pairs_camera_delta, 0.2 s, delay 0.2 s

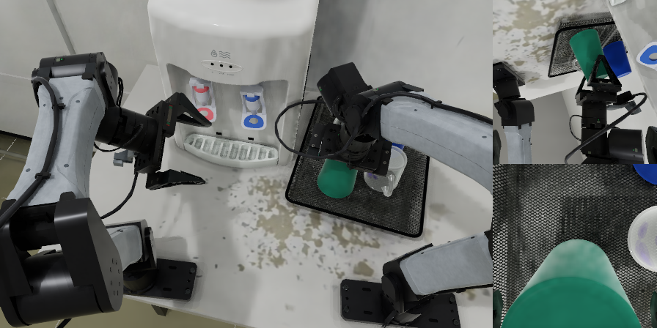R 192 -10 773, 8 26 96, 96 24 -15, 97. L -77 -20 639, 80 25 55, 8 -95 32, 98. Camera 719, 0 -58 -82

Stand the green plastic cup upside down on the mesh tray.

R: position x=+0 y=-29 z=-80 rotation rx=-1.3 ry=+1.1 rz=-0.6 grip=+1 | L: position x=+0 y=+0 z=+0 rotation rx=+0.0 ry=+0.1 rz=-0.1 grip=+1
